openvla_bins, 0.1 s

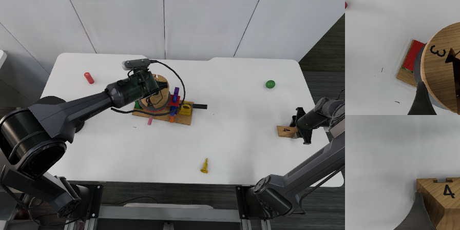R 565 74 806, 9 43 90, -11 90 -42, 50. L -112 -95 662, -19 -7 98, 97 -20 18, 48. Camera 765, 2 -44 -90

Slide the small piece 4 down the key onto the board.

128 126 124 127 127 129 20 128 128 128 128 128 128 125
